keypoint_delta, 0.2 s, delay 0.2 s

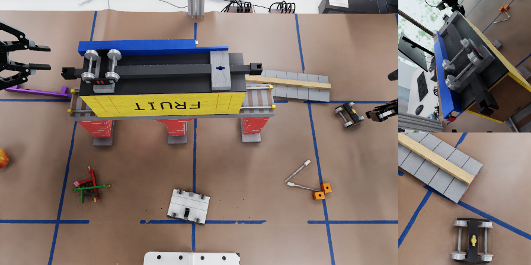R 525 691 320, -9 96 25, 90 -3 44, 32. L -326 459 337, 76 56 33, -23 71 -66, 36. Camera 806, 1 94 35, 100 -1 0

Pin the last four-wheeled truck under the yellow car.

R506514491498499500500502495 L500500500501497503499503497
